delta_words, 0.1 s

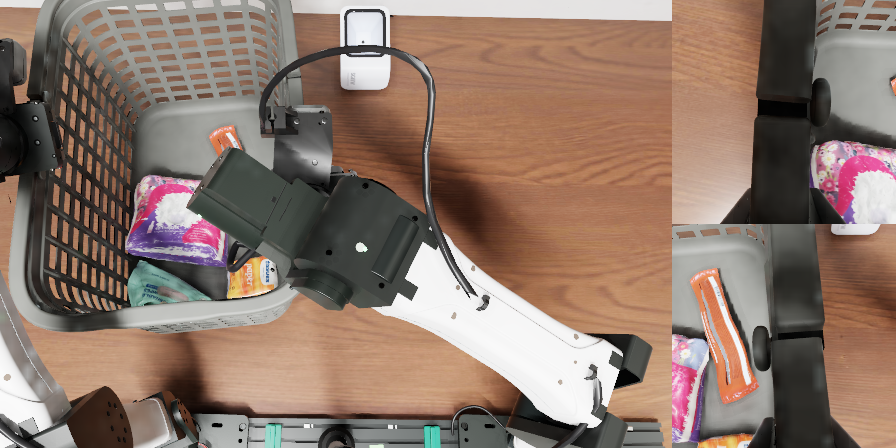R -27 554 249, -9 74 67, 99 3 10, 17. L -321 562 308, -3 83 55, 99 -4 13, 19. Camera 898, 2 94 34, 100 -2 0

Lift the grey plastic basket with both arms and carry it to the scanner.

R right 39 up 11 near 6 tipaway 3 tipright 2 close 17 L right 34 up 23 away 1 tipaway 4 cw 1 tipleft 2 close 19
